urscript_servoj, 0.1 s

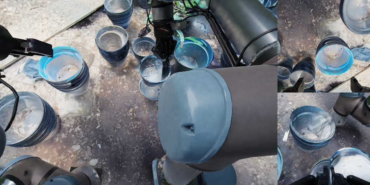R joints 97 -74 86 -66 -95 -37, 428 -156 228, -59 -6 -81, -51 81 31, 6. L joints 72 -125 112 -101 -82 -15, 376 246 442, 44 -6 -90, 16 99 1, 87. Camera 79 -12 789, 38 -3 -92, -12 -99 -2
servoj([1.6880, -1.2954, 1.5064, -1.1500, -1.6609, -0.6519]) # right
rq_move(237) # right
servoj([1.2646, -2.1895, 1.9569, -1.7657, -1.4293, -0.2625]) # left
rq_move(1) # left

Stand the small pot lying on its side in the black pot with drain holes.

servoj([1.7202, -1.2741, 1.5510, -1.1839, -1.7047, -0.5780]) # right
rq_move(255) # right
